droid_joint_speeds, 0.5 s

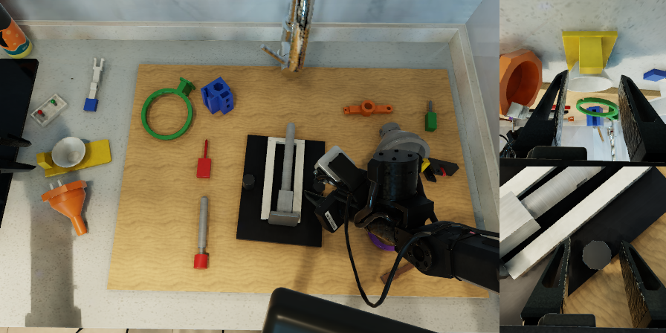R joints 35 119 -80 -12 7 -28, 430 0 43, 38 60 -70, 85 -53 1, 37. L joints 46 119 -94 53 -48 -73, 348 515 58, 30 -42 -85, 86 51 5, 36. Camera 194 62 706, 34 10 -93, 27 -96 0

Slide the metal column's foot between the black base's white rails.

[0.00, 0.00, 0.00, 0.00, 0.00, 0.00, 0.60, 0.04, 0.01, -0.08, 0.11, -0.01, 0.05, 0.60]
